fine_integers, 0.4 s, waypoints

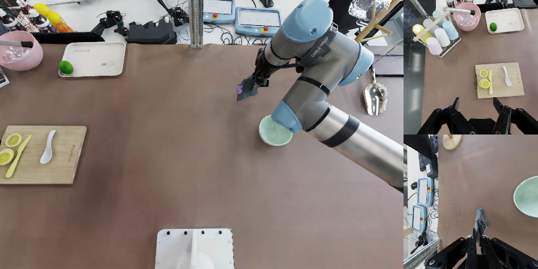R 654 -231 172, 34 1 -94, -94 -2 -34, 9. L 383 831 287, 14 1 -99, -7 -100 -2, 87. Camera 227 -18 689, 35 -1 -94, -1 -100 1
65448,-23078,17156,-20501,20134,-3504,906,38260,83098,28675,-31185,1176,-2230,8715

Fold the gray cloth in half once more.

63230,-23018,17055,-20510,20120,-3502,10,38262,83096,28677,-31185,1177,-2231,8710
